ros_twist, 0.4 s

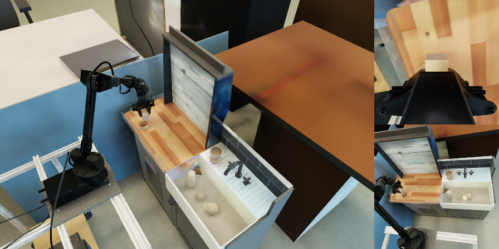R 294 224 153, 0 -1 -100, 98 -18 0, 29. Camera 11 -582 963, 37 58 -73, 85 -53 0

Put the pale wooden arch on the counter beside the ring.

twist: {linear: {x: -0.040, y: 0.112, z: -0.067}, angular: {x: 0.04, y: -0.03, z: 0.42}}
gripper: {position: 0.022}
